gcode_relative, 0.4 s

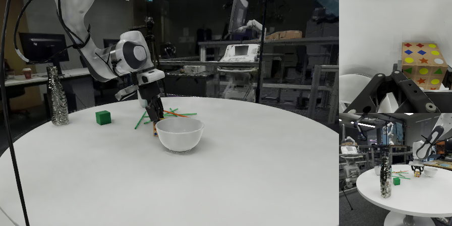R 671 -58 36, 12 -26 -96, 89 45 -1, 55. Camera 58 -562 314, 77 58 -28, 60 -80 -3

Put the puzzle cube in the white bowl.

G91 G1 X-1.3 Y1.4 Z8.4 A0.0 B0.0 C0.0 S14.1
